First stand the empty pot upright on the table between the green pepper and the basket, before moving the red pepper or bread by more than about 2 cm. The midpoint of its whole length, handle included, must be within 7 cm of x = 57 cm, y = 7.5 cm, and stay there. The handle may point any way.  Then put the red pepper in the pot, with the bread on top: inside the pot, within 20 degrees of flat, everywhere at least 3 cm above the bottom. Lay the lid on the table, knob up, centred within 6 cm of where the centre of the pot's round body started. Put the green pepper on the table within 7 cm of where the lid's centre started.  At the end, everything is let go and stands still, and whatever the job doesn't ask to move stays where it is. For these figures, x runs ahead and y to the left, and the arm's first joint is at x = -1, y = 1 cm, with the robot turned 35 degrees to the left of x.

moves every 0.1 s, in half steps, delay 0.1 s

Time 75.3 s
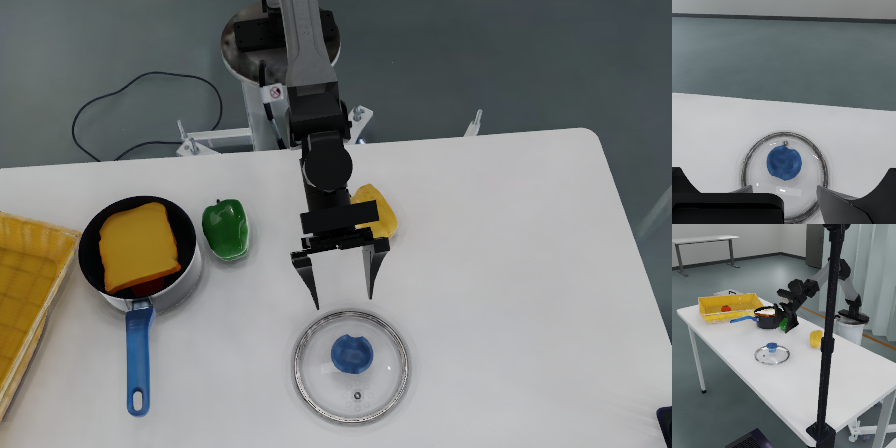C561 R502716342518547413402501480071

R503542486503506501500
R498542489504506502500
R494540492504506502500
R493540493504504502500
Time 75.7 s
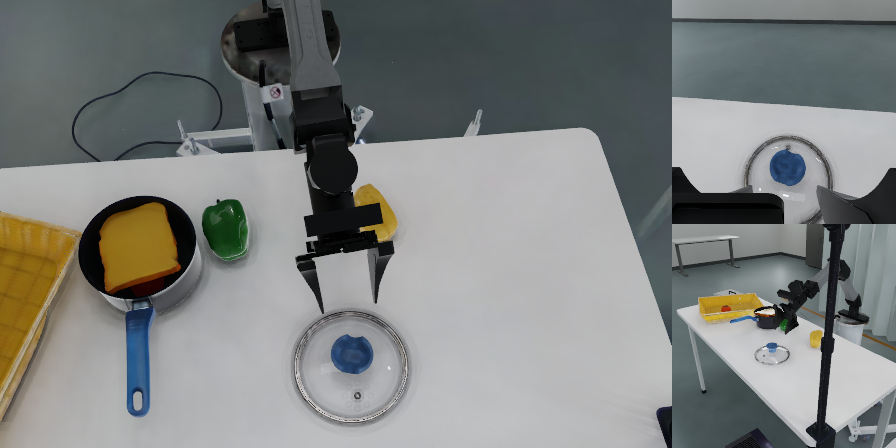C561 R503716341518545413402502480071

R493540493505504504500
R492542496505504504500
R492540496507504503500
R494528499504502502500
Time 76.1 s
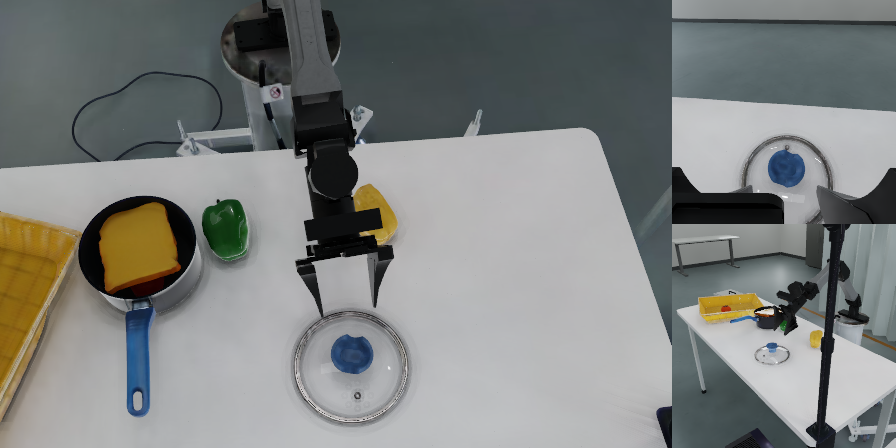C561 R503719340517546413402502481071

R497510499
hold
R497494499
R500494500
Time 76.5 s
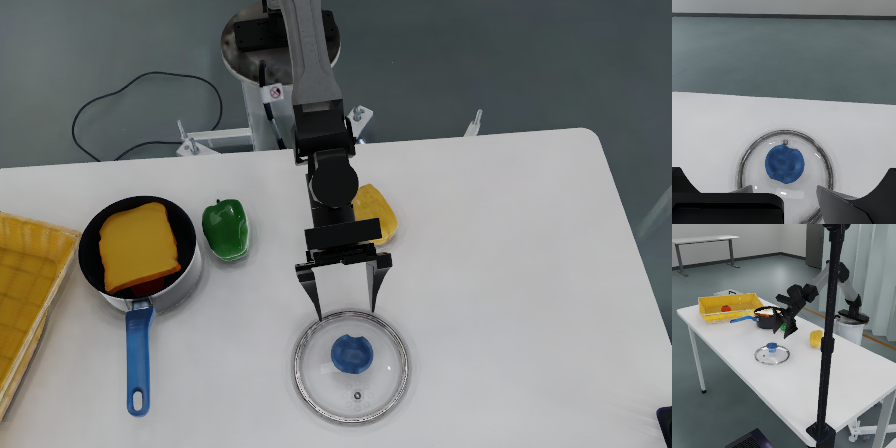C561 R503722340516547413402501482071

R500496500
R501496502
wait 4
R503512486503500501500
R506524472
R507538457
R507560457508500502500
R504562478511500502500
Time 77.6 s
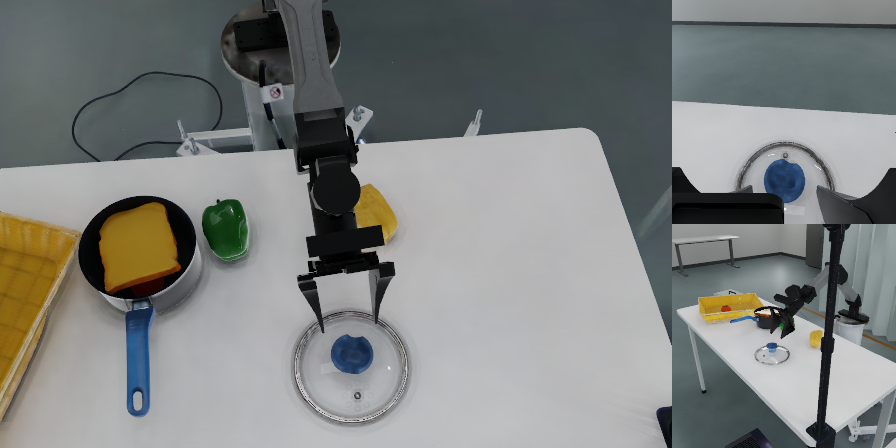C561 R504721334517544412402501482071

R503564486514500503500
R501558490513500501500
R502550482508500502500
R502550484508500502500
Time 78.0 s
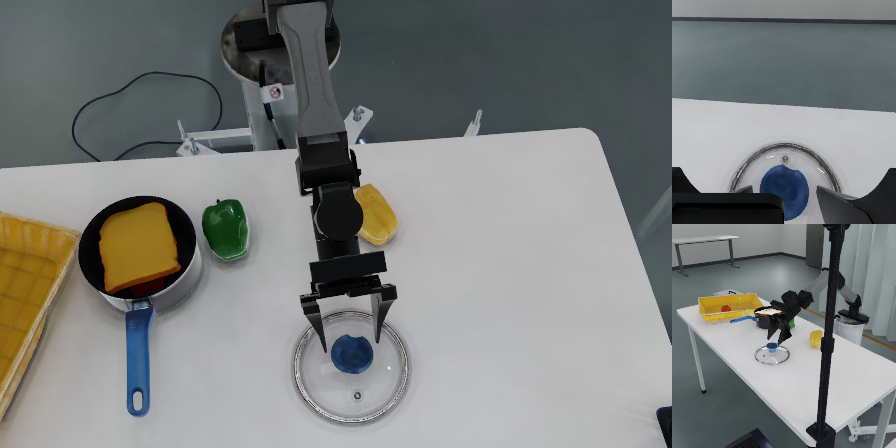C561 R504727330517545412402501482071

R502548492510500501500
R501546494511500502500
R501544494511500502500
R501542494508500502500
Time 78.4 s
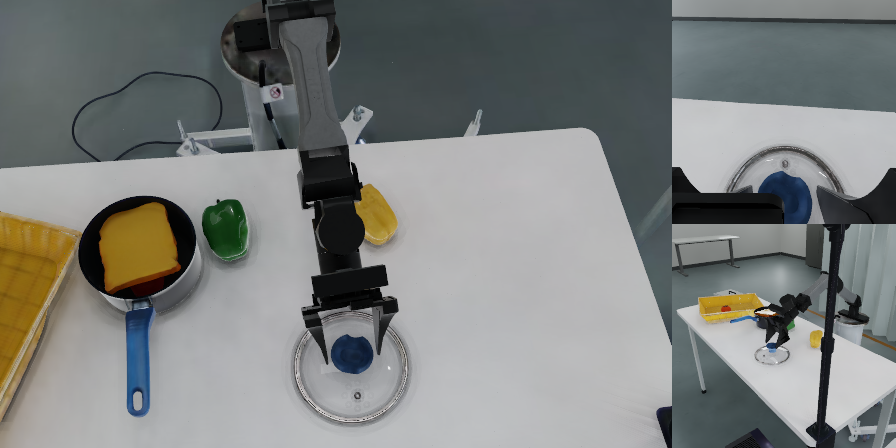C561 R505731327517545412402501482071

R501544497508500502500
R500544500511500502500
R500538500508500502500
R499532503508500502500
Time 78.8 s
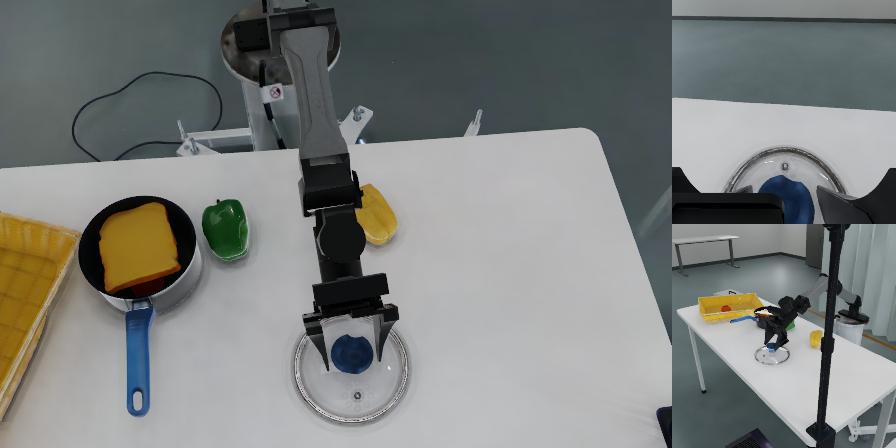C561 R505733326516545412402501482071

R499528506508500502500
R497528507508500502500
R497528507508500502500
R497528507508500502500
R499526506508500502500
R499520506507500500500
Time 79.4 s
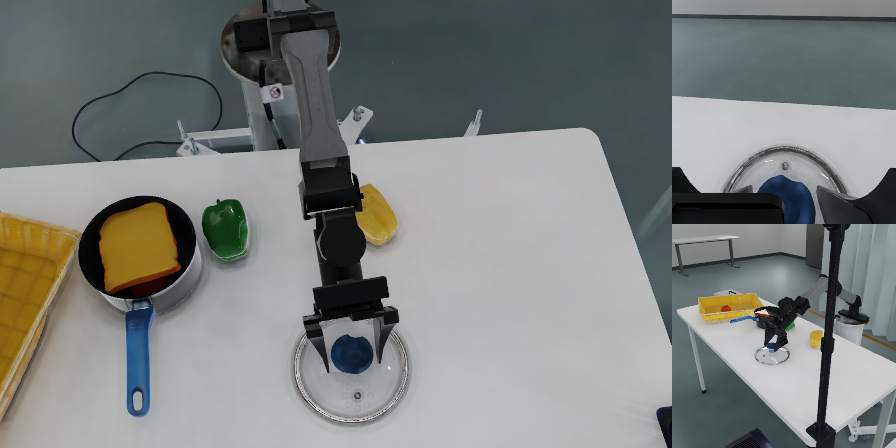C561 R505734326516547413402501482071

R499512503
hold
R502494499
R502494499
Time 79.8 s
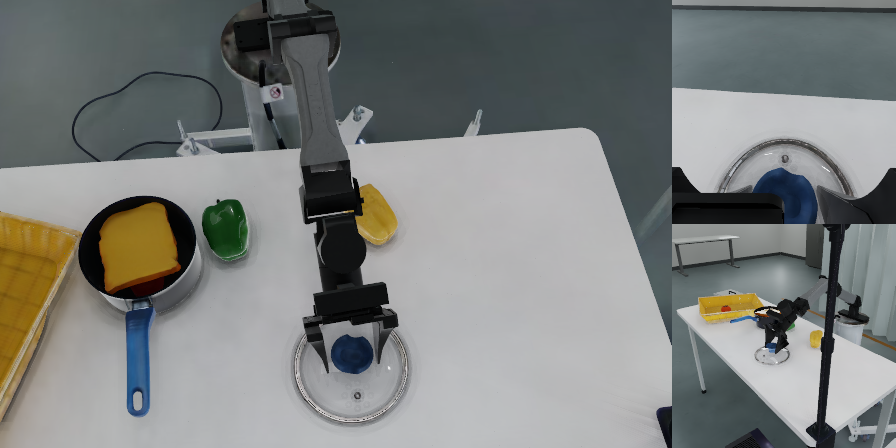C561 R505737327516550415402501482071

R502496499
R502496499
R502496499
R502496499
R502496499
R502496499
R501496497
R499496498
R499496498
R502496499
R502496499
R502496499
R499496498
R499496498498500501460
R499496498498500501460
R500496500498500501460
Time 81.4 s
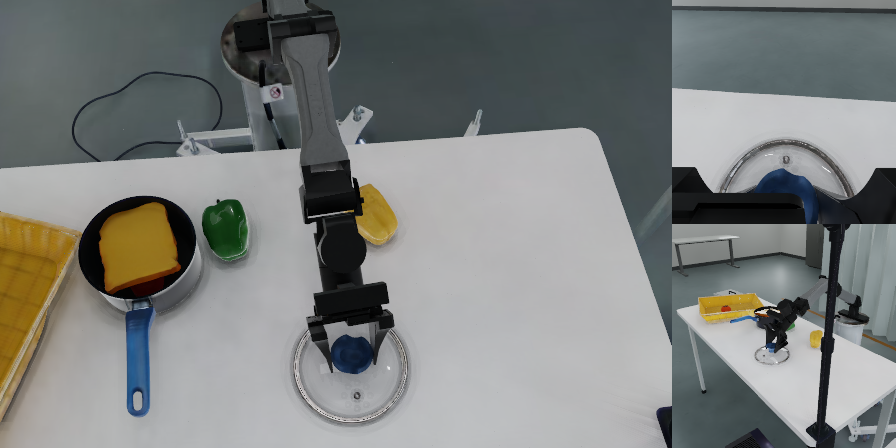C561 R505737326516549415402501482058

R500496500498500501460
R499498498498500501460
R499498498498500501460
R499484498
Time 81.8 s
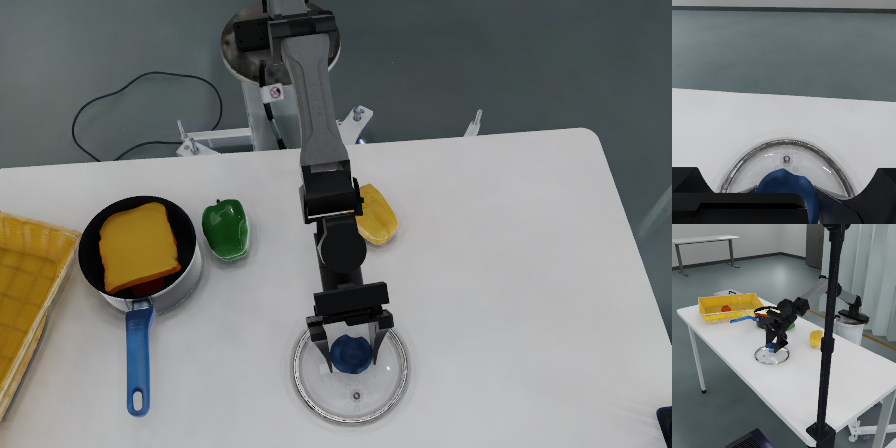C561 R505737326516549415402501482058

R500472500
R503452501
R506432501
R512424504
R518416502496498501490
R519420499493498500490
R514424496490498499490
